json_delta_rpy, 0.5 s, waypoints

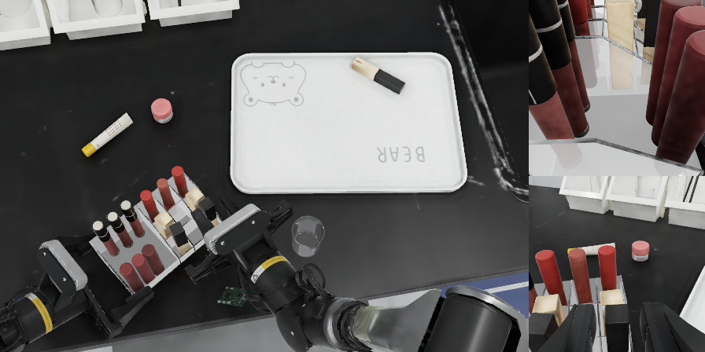R 346 20 106, 86 43 -28, 46 -89 3, 26. L 312 167 27, 47 -78 -41, -85 -52 1, 93. Camera 0 8 968, 41 -7 -91, -17 -99 0

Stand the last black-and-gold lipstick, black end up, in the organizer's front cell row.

{"right": {"position": {"x": 88.0, "y": -168.2, "z": 19.0}, "rotation": {"roll": -17.6, "pitch": 17.3, "yaw": -5.9}, "grip": 0.34}, "left": {"position": {"x": 0.1, "y": -0.2, "z": 0.2}, "grip": 0.87}}
